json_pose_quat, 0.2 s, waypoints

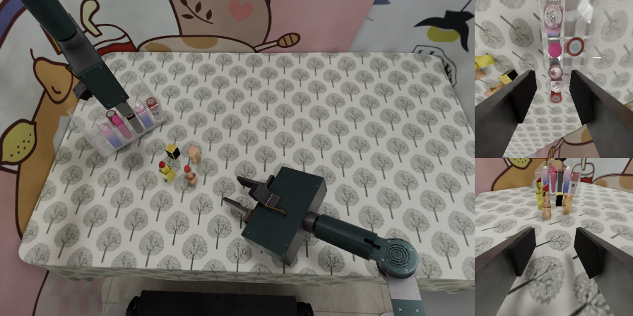R 415 -73 42, 45 79 -42, 87 -50 0, 45. L 581 178 113, 4 -5 -100, 78 63 0, 37. Camera 237 -92 527, 47 4 -88, 4 -100 -2
{"right": {"position": [0.415, -0.073, 0.042], "rotation": [0.268, -0.729, -0.422, -0.467], "gripper": 0.045}, "left": {"position": [0.581, 0.178, 0.113], "rotation": [0.031, 0.432, 0.901, -0.014], "gripper": 0.037}}

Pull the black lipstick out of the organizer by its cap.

{"right": {"position": [0.416, -0.074, 0.040], "rotation": [0.268, -0.727, -0.424, -0.469]}, "left": {"position": [0.581, 0.178, 0.112], "rotation": [0.030, 0.432, 0.901, -0.015], "gripper": 0.038}}
